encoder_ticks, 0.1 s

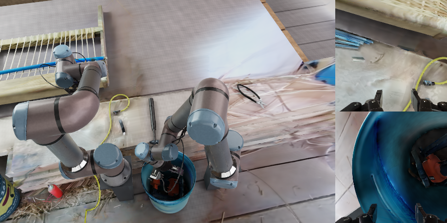R joints 158 -72 140 -125 -96 106, -16 -38 36, -10 -55 -83, 55 67 -51, 63. L joints 93 -92 120 -118 -90 163, 422 435 250, 0 0 -100, 36 -93 0, 49. Camera -491 78 1363, 55 -7 -83, -13 -99 0
3848,1228,3639,630,956,3250,63,3107,996,3411,709,1022,3899,49

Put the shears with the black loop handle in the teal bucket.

3848,1175,3630,692,956,3251,87,3107,996,3411,709,1022,3899,50
